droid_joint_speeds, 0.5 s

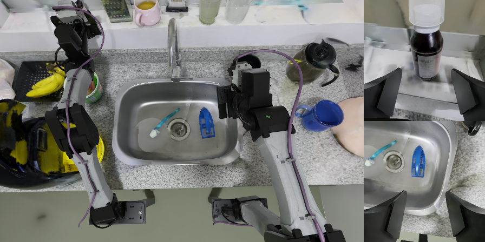R joints 7 78 75 -47 -2 -2, 341 -185 377, 63 10 -77, 17 -99 0, 66. L joints 10 142 120 25 0 0, 710 361 390, 98 18 5, 18 -98 0, 83. Camera 78 -20 1001, 32 0 -95, -2 -100 -1

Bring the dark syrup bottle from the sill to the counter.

[0.00, 0.00, 0.00, 0.00, 0.00, 0.00, 0.24, 0.00, 0.20, 0.37, -0.16, 0.00, 0.01, 0.12]
